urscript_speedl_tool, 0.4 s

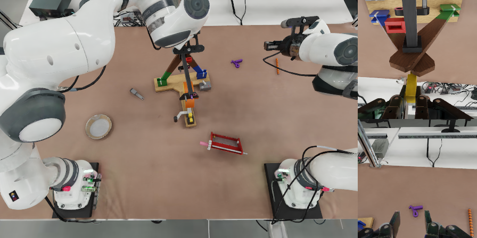R 397 614 580, -13 68 72, 99 2 16, 38. L 5 604 621, -9 83 56, -99 0 -16, 14. Camera 934, -1 94 35, 100 1 0

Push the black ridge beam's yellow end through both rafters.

speedl(in_tool([0.000, 0.000, 0.000, 0.00, 0.00, 0.00]), a=5) # right
rq_move(141) # right
speedl(in_tool([-0.010, -0.006, -0.003, -0.01, 0.00, 0.02]), a=5) # left
rq_move(243) # left
